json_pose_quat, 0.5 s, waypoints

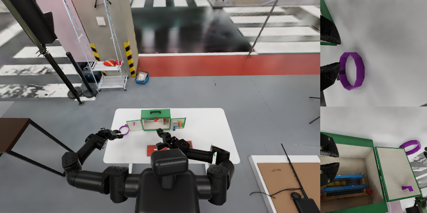R 496 76 130, 71 58 -41, 46 6 89, 12. L 493 412 71, 49 -41 -77, 63 77 0, 37. Camera -114 14 1263, 62 3 -79, 2 -100 -2
{"right": {"position": [0.496, 0.076, 0.130], "rotation": [0.171, 0.450, 0.708, 0.517], "gripper": 0.012}, "left": {"position": [0.493, 0.412, 0.071], "rotation": [0.320, 0.316, 0.885, -0.117], "gripper": 0.037}}

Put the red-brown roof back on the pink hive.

{"right": {"position": [0.453, 0.065, 0.124], "rotation": [0.059, 0.537, 0.730, 0.418], "gripper": 0.023}, "left": {"rotation": [0.320, 0.316, 0.885, -0.116]}}
